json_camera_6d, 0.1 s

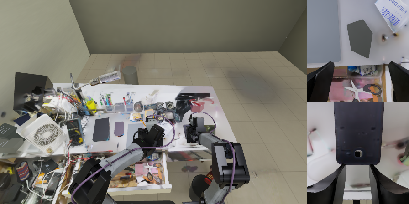R 249 243 953, -1 13 99, 100 -3 2, 35. L -15 222 857, 0 -11 99, 100 -1 -1, 84. Camera 886, -1 -69 -73
{"right": {"position": [0.249, 0.243, 0.953], "rotation": [-0.033, -0.991, 0.131, 0.999, -0.032, 0.015], "gripper": 0.035}, "left": {"position": [-0.015, 0.222, 0.857], "rotation": [-0.015, -0.994, -0.112, 1.000, -0.014, -0.006], "gripper": 0.084}}

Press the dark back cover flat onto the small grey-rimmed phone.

{"right": {"position": [0.250, 0.248, 0.954], "rotation": [-0.041, -0.989, 0.145, 0.999, -0.038, 0.021], "gripper": 0.034}, "left": {"position": [-0.015, 0.222, 0.858], "rotation": [-0.015, -0.994, -0.112, 1.000, -0.014, -0.006], "gripper": 0.085}}
